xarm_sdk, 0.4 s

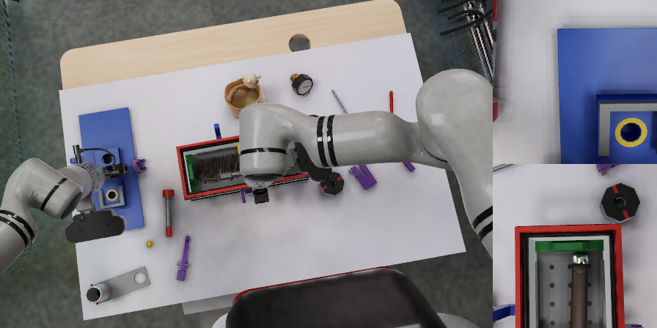R 271 -6 122, 1 0 -100, -100 -1 -1, 12. L 362 290 29, 26 0 -97, 0 100 0, 50. Camera 155 35 984, 18 -3 -98, -17 -98 0
right.set_servo_cartesian([271.4, -5.9, 121.6, -179.3, -0.1, -89.6])
right.set_gripper_position(165)
left.set_servo_cartesian([361.9, 290.3, 28.8, 179.8, 15.1, 179.8])
left.set_gripper_position(661)

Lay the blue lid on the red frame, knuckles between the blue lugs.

right.set_servo_cartesian([273.9, -26.3, 125.8, -178.3, 1.5, -89.0])
right.set_gripper_position(152)
left.set_servo_cartesian([361.0, 289.8, 42.2, 179.8, 15.0, 179.8])
left.set_gripper_position(109)
